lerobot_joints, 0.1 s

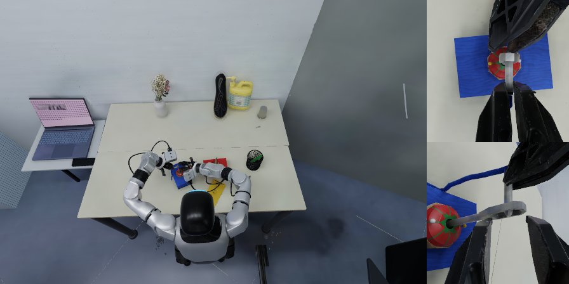R joints -84 -29 92 25 17 -17 1, 350 115 132, 32 89 -33, 49 15 86, 24. L joints -89 69 -77 16 -44 32 -66, 338 155 141, 13 -47 -87, -96 -28 1, 5. Camera -195 -49 1213, 54 -1 -84, -5 -100 -1
{"right_j1.pos": -84.3, "right_j2.pos": -29.1, "right_j3.pos": 92.2, "right_j4.pos": 24.7, "right_j5.pos": 17.3, "right_j6.pos": -16.7, "right_j7.pos": 1.4, "right_grip.pos": 29, "left_j1.pos": -89.2, "left_j2.pos": 68.9, "left_j3.pos": -76.5, "left_j4.pos": 15.6, "left_j5.pos": -43.7, "left_j6.pos": 32.4, "left_j7.pos": -66.2, "left_grip.pos": 6}

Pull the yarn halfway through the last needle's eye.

{"right_j1.pos": -83.9, "right_j2.pos": -28.9, "right_j3.pos": 92.1, "right_j4.pos": 25.6, "right_j5.pos": 17.5, "right_j6.pos": -17.6, "right_j7.pos": 1.8, "right_grip.pos": 29, "left_j1.pos": -89.7, "left_j2.pos": 67.3, "left_j3.pos": -76.4, "left_j4.pos": 15.4, "left_j5.pos": -44.1, "left_j6.pos": 34.0, "left_j7.pos": -65.0, "left_grip.pos": 0}
